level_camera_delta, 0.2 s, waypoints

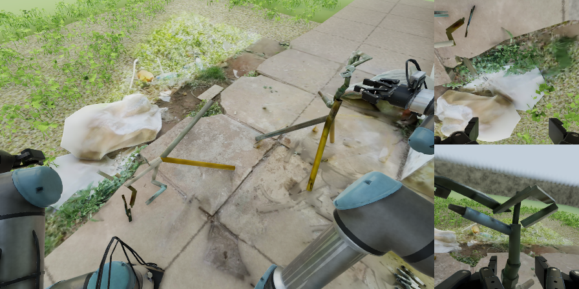R 567 449 684, -53 22 82, 81 -15 57, 52. L -575 501 326, -29 85 44, -82 1 -57, 88. Camera 945, 0 76 65, 100 0 0

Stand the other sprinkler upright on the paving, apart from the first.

R492504482497503491501 L500500500500500500500
